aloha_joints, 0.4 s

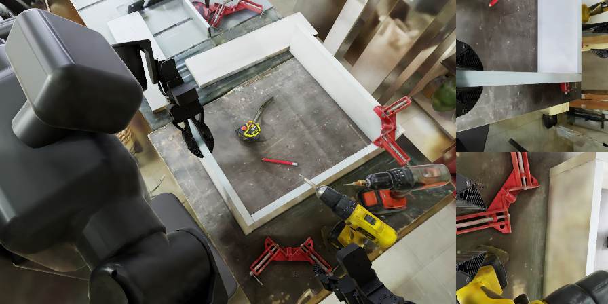R joints 43 -67 -23 -104 -12 -4 60, 308 -389 81, 18 53 -83, 98 -16 11, 55. L joints 5 37 -24 -133 -15 32 -76, 251 33 103, -12 -72 -69, -99 16 0, 19. Camera 52 -307 950, 27 32 -91, 77 -64 0
[0.087, 0.645, -0.417, -2.316, -0.260, 0.564, -1.320, 0.18, 0.746, -1.161, -0.406, -1.807, -0.206, -0.078, 1.047, 0.52]

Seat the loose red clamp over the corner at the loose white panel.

[0.087, 0.643, -0.423, -2.314, -0.264, 0.567, -1.317, 0.00, 0.644, -1.262, -0.260, -1.732, -0.229, -0.144, 1.071, 0.52]
